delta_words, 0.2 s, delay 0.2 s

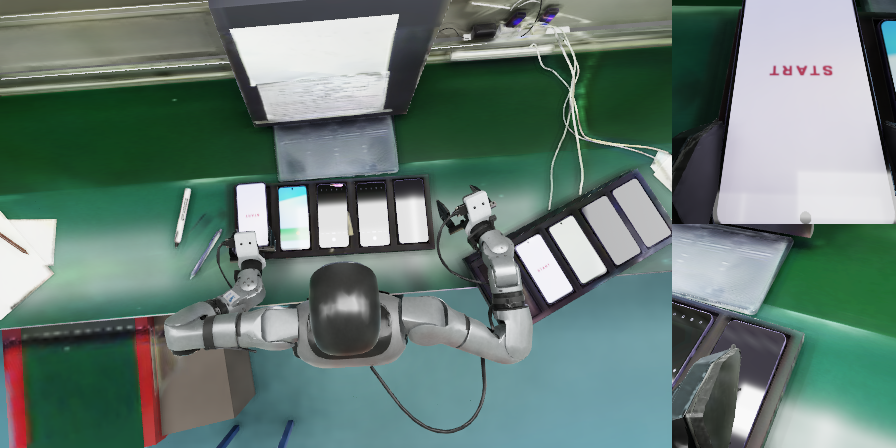R 277 1108 238, -36 50 79, 91 0 41, 79. L -202 1204 169, -8 53 84, 100 -1 10, 76. Camera 1257, 0 99 15, 100 0 0

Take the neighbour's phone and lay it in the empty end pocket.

R down 1 tipaway 0 open 1 L right 1 down 7 near 9 tipnear 1 cw 1 tipleft 1 close 14
